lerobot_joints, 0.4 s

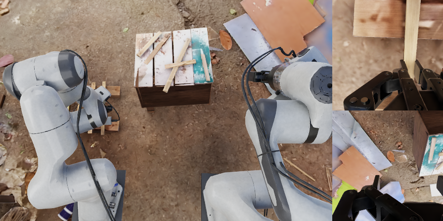R joints 6 -66 -15 -160 -16 124 1, 345 -320 639, 48 -1 -88, 1 100 0, 88. L joints 18 52 -7 -142 -9 199 18, 391 336 61, 9 0 -100, -6 100 -1, 17. Camera -37 -22 1402, 32 2 -95, 4 -100 -1
{"right_j1.pos": 6.3, "right_j2.pos": -65.6, "right_j3.pos": -15.3, "right_j4.pos": -159.9, "right_j5.pos": -15.7, "right_j6.pos": 124.0, "right_j7.pos": 1.2, "right_grip.pos": 100, "left_j1.pos": 17.7, "left_j2.pos": 51.9, "left_j3.pos": -6.8, "left_j4.pos": -142.1, "left_j5.pos": -9.0, "left_j6.pos": 199.4, "left_j7.pos": 17.7, "left_grip.pos": 19}

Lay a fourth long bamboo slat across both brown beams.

{"right_j1.pos": 6.3, "right_j2.pos": -65.6, "right_j3.pos": -15.3, "right_j4.pos": -159.9, "right_j5.pos": -15.7, "right_j6.pos": 124.0, "right_j7.pos": 1.2, "right_grip.pos": 100, "left_j1.pos": 17.7, "left_j2.pos": 51.9, "left_j3.pos": -6.5, "left_j4.pos": -142.5, "left_j5.pos": -8.2, "left_j6.pos": 200.2, "left_j7.pos": 17.7, "left_grip.pos": 0}
